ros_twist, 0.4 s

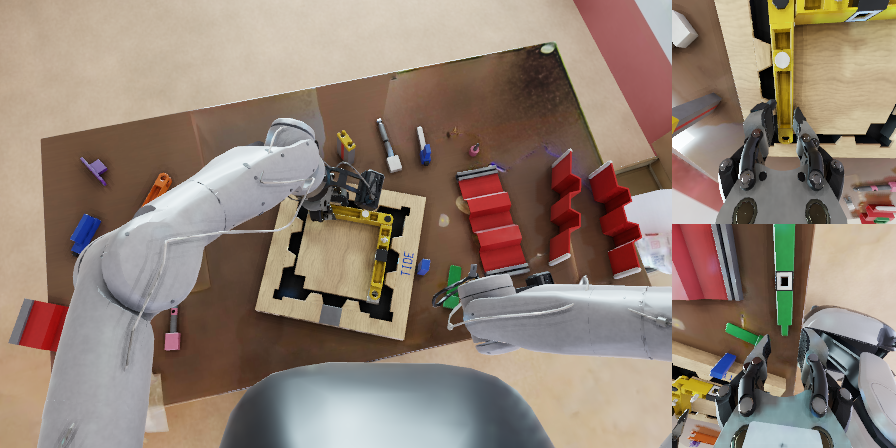R 292 -261 63, 9 -24 -97, -96 -28 -1, 39. L 499 35 56, -3 -30 -95, -98 18 -2, 22. Camera 190 16 1005, 28 1 -96, 4 -100 0

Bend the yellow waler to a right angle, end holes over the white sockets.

right_twist: {linear: {x: 0.000, y: 0.000, z: 0.000}, angular: {x: 0.00, y: 0.00, z: 0.00}}
right_gripper: {position: 0.040}
left_twist: {linear: {x: 0.002, y: 0.000, z: 0.000}, angular: {x: 0.00, y: 0.00, z: -0.01}}
left_gripper: {position: 0.033}
